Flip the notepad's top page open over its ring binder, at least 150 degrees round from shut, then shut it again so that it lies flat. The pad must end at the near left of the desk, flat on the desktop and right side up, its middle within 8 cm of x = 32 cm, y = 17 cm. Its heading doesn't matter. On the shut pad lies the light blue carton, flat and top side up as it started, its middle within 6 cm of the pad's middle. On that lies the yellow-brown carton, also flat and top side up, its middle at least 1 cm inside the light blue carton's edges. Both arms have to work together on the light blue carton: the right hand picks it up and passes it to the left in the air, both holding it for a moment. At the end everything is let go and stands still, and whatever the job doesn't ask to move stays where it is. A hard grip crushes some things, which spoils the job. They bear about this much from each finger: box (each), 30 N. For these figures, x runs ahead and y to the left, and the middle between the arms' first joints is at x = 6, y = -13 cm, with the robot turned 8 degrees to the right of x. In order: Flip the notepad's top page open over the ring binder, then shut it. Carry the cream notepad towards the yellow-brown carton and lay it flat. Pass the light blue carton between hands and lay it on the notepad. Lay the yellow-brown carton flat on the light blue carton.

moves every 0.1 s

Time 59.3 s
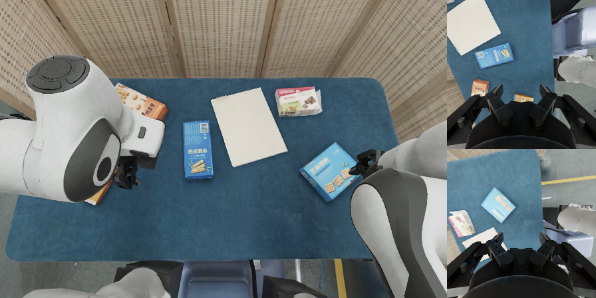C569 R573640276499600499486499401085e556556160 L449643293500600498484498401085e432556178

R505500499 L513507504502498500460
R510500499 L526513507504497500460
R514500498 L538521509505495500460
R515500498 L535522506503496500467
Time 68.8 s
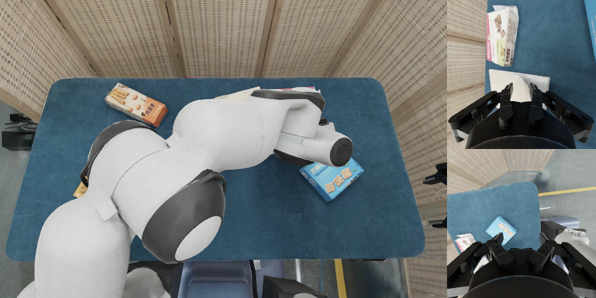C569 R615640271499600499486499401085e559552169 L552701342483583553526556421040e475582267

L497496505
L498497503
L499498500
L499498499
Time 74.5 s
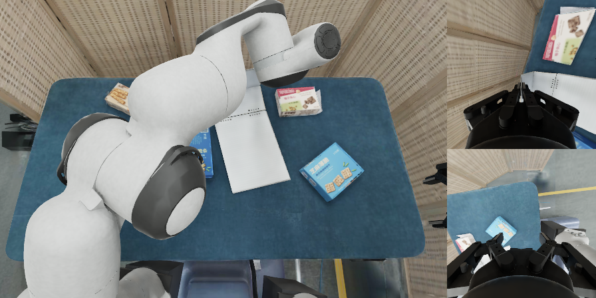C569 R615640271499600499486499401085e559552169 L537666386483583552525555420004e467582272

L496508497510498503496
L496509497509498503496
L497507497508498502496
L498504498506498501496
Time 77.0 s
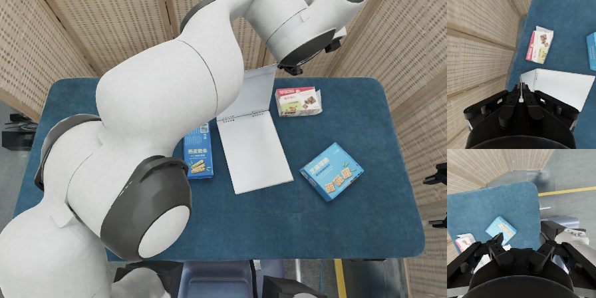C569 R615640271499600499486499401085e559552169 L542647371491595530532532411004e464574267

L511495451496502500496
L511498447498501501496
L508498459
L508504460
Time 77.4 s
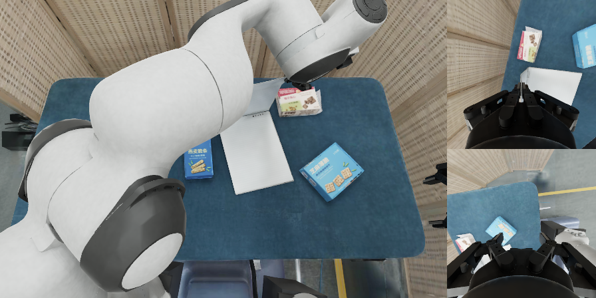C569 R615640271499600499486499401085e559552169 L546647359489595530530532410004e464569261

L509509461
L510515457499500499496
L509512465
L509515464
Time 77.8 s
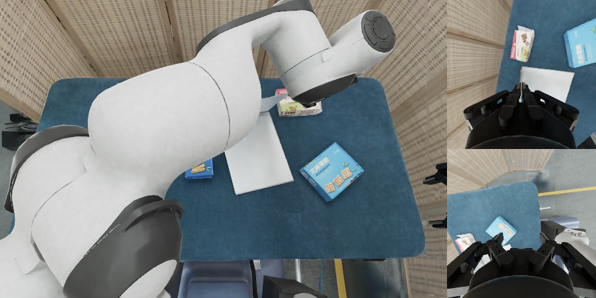C569 R615640271499600499486499401085e559552169 L548651348489595530530532410004e464566257

L510521465498501498496
L511526462497501498496
L510522470497501498496
L511524471
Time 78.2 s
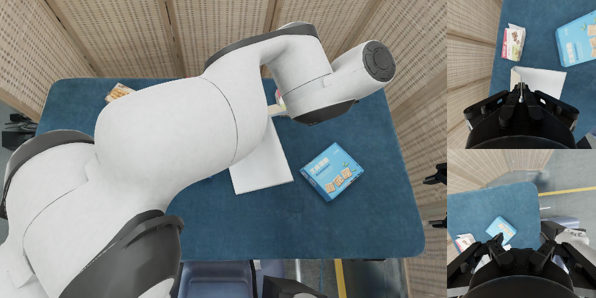C569 R615640271499600499486499401085e559552169 L551658339489595529530531410004e465564254

L512525471500501499496
L513529469502501499496
L511522475
L511525475504501500496
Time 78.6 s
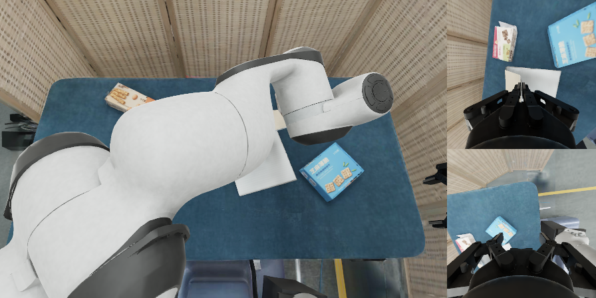C569 R615640271499600499486499401085e559552169 L553667330489595530530532410004e466564253

L510527477506501501496
L510532476507501501496
L509526481505501501496
L509529481506500501496
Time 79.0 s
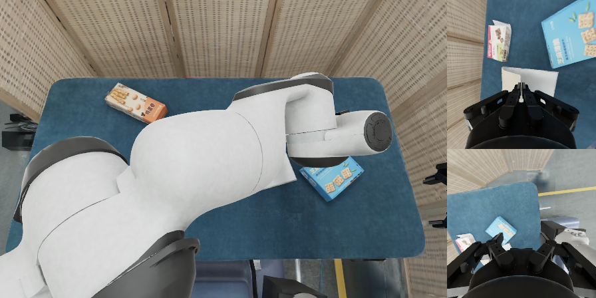C569 R615640271499600499486499401085e559552169 L555674323487592537529539413004e469565251

L510533483507500502496
L510538483508500502496
L510534486506501502496
L510533489505500502496
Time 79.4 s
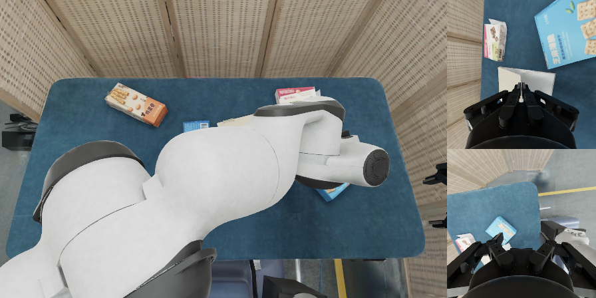C569 R615640271499600499486499401085e559552169 L557683317485588544528547416004e473566251

L509529493505500501496
L509526494505500501496
L509523494504500501496
L510520494503500501496
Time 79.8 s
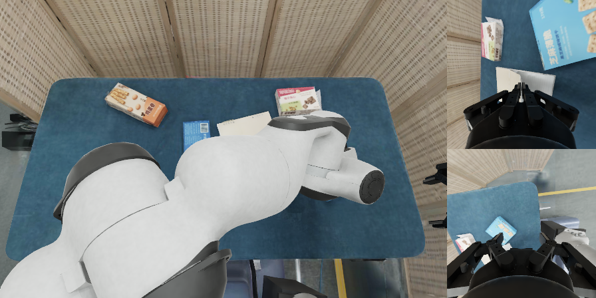C569 R615640271499600499486499401085e559552169 L557690315483585549527552419004e477569251

L509517496
L509514498502501501496
L509513498
L509513498502500501496
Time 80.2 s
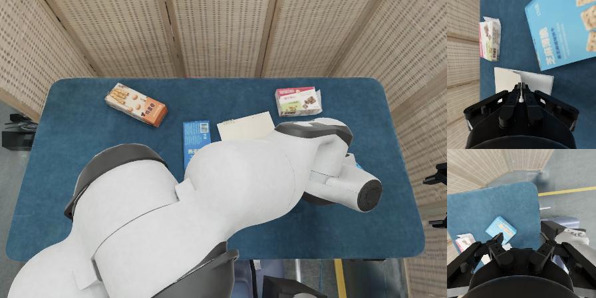C569 R615640271499600499486499401085e559552169 L558693313483584551527554420004e479570251

L509513498503500501496
L508511499
L508508500
L507505501
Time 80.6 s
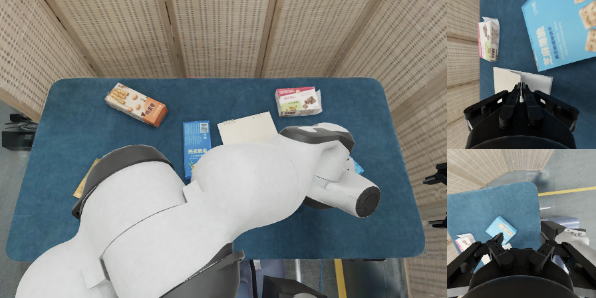C569 R615640271499600499486499401085e559552169 L558695312483583553527556421004e480571251

L507504502
L507503502
L507503502
L507503502
L507503502
L506502502
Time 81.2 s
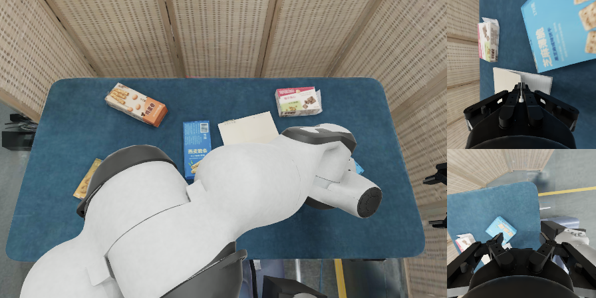C569 R615640271499600499486499401085e559552169 L559696313482583553526556422004e481572251

L504501501
hold
hold
hold
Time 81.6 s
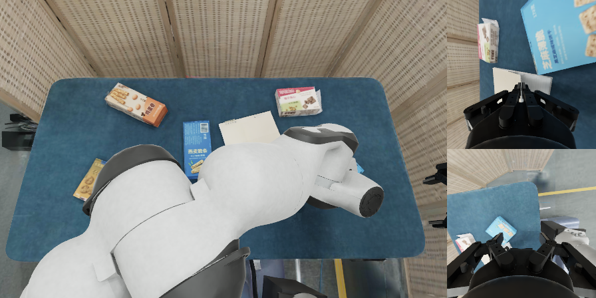C569 R615640271499600499486499401085e559552169 L560696313482583553527556422004e482573252

hold
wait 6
R500500500500500500477 L500505494498501500540
R500500500500500500477 L501511488497501500540
R500500500500500500480 L503516483496502499540
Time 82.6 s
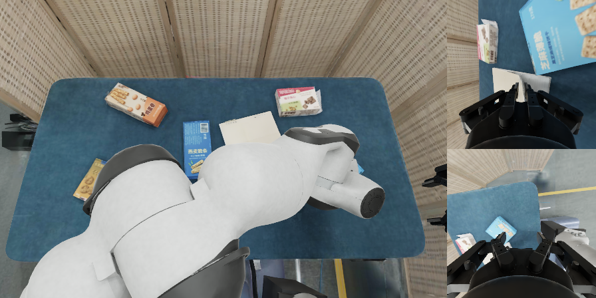C569 R615640271499600499486499401068e559552169 L561697312483583553526556421019e482573252

R500500500500500500489 L503521480495502499540
L503523479495502499539
L504524479495501498530
L506519475495501497522
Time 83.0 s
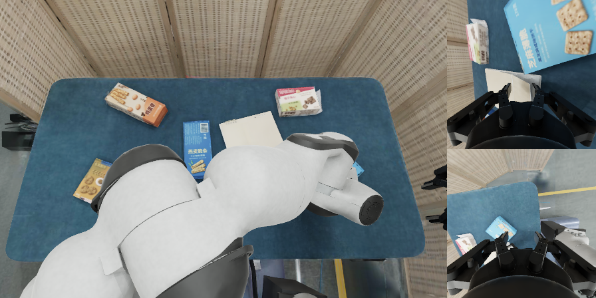C569 R615640271499600499486499401062e559552169 L562702306483585550524553418053e483574253

L508514471496500497513
L507497472495499496505
L505482474494497496500
L496471483493492494500
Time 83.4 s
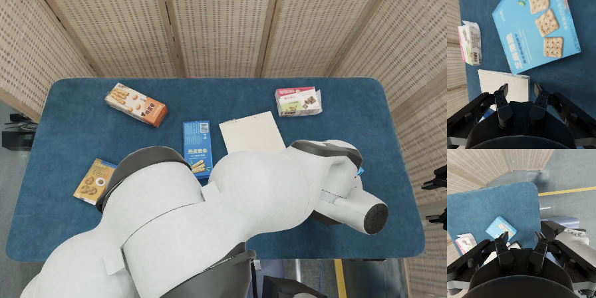C569 R615640271499600499486499401062e559552169 L565702299485587546526549417062e483574252

L486463493492489493500
R493507508501493501500 L473466503492484492500
R485515516501487501500 L465471508492481491500
R479522523502481502500 L461479510493479489500
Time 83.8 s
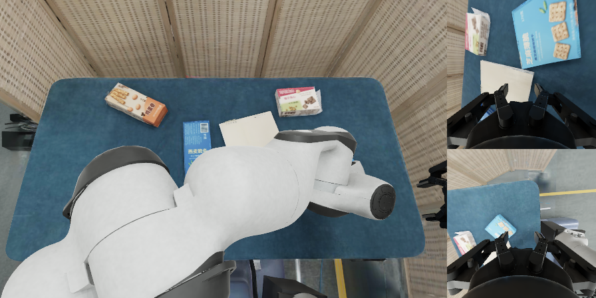C569 R613641273499600499492499400062e560552170 L561692301485591539542541419062e477568250

R477527527503478502500 L461485509493477488500
R477530528504476503500 L462488507493475487500
R477531528504476504500 L464490506493475487500
R477530528504476504500 L465491506494474487500
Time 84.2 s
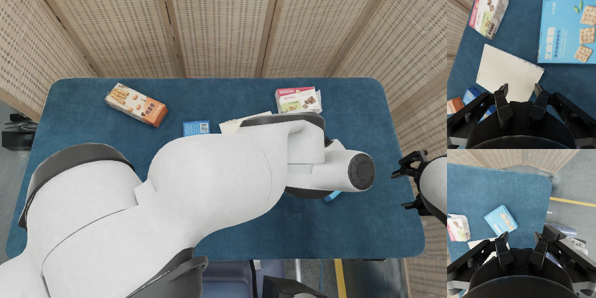C569 R606649280498600499515499401062e564550175 L551689306487595529564531429062e470564249

R478529528505476504500 L465492507494474487500
R477529529505477504500 L465494507494474487500
R477529528505477504500 L465496508494474487500
R477529528505477504500 L465497509495473487500
